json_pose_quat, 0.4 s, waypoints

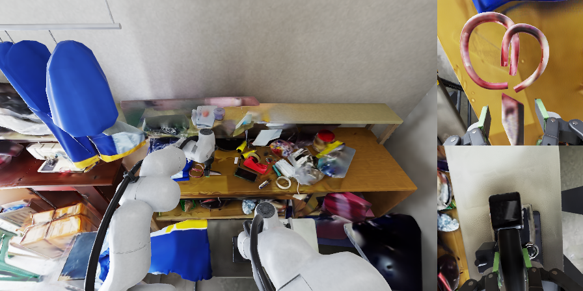R 308 -213 69, 7 -19 -98, -100 -3 -7, 32. L 692 103 84, -1 1 -100, 99 -13 -1, 67. Camera -50 11 1087, 70 2 -72, 2 -100 -1
{"right": {"position": [0.308, -0.213, 0.069], "rotation": [0.043, 0.712, -0.695, 0.092], "gripper": 0.032}, "left": {"position": [0.692, 0.103, 0.084], "rotation": [0.005, -0.751, -0.660, 0.000], "gripper": 0.067}}

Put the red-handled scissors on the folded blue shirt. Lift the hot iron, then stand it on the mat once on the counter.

{"right": {"position": [0.396, -0.317, 0.185], "rotation": [0.012, 0.828, -0.553, 0.088], "gripper": 0.000}, "left": {"position": [0.707, 0.206, 0.088], "rotation": [0.000, -0.745, -0.667, 0.002], "gripper": 0.027}}
